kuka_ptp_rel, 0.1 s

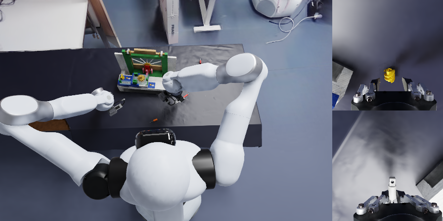R joints 52 69 -106 104 32 -34 -52, 429 -129 55, 10 -15 -98, 84 54 0, 16. L joints 121 43 -56 -114 23 17 46, 486 318 59, 44 23 -87, -47 88 -1, 48. Camera -28 -21 1167, 34 -2 -94, -9 -100 -1

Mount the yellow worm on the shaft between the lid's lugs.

R: GRIP(0.0)
L: PTP_REL {A1 1.40, A2 0.57, A3 -0.26, A4 1.33, A5 -0.02, A6 0.08, A7 -0.71}
L: GRIP(47.1)
